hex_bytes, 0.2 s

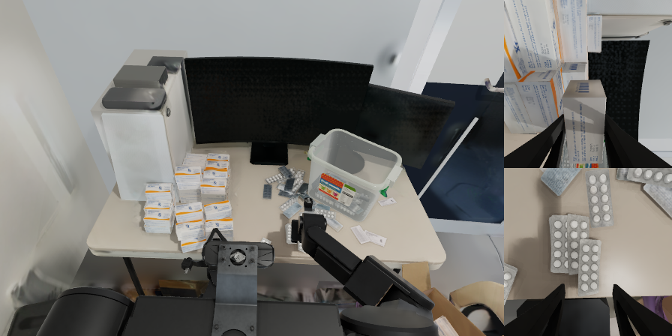R 186 882 600, 2 93 36, 100 1 -8, 49. L -103 829 568, -16 1 99, 1 -100 1, 39. Camera 945, 1 69 73, 100 -1 0

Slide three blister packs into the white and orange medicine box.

8008008008008008008058137F78048098177EAA1E
